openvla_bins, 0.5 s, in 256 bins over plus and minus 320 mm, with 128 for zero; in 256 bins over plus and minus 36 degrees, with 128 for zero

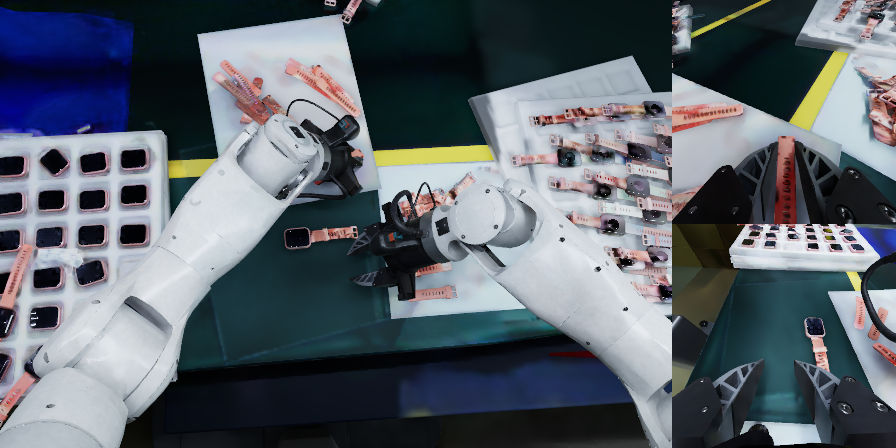R 37 66 820, -68 30 67, -15 -95 28, 36. L 30 -119 904, 48 -12 87, 59 78 -21, 18. Camera 851, 6 -29 -95

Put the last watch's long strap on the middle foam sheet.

128 128 128 128 128 128 117 128 129 130 128 128 128 0
